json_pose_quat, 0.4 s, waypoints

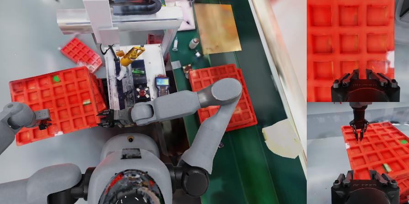R 242 176 241, 0 77 -64, 100 0 -1, 40. L 241 446 138, 0 0 -100, -97 -25 0, 18. Camera 156 4 1161, 19 -14 -97, -2 -99 13
{"right": {"position": [0.242, 0.176, 0.241], "rotation": [0.302, -0.641, -0.639, -0.298], "gripper": 0.040}, "left": {"position": [0.241, 0.446, 0.138], "rotation": [0.001, 0.791, -0.611, 0.000], "gripper": 0.018}}

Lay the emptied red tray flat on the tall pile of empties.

{"right": {"position": [0.243, 0.159, 0.246], "rotation": [0.300, -0.642, -0.640, -0.298], "gripper": 0.042}, "left": {"position": [0.239, 0.477, 0.058], "rotation": [0.002, 0.845, -0.535, -0.002], "gripper": 0.000}}
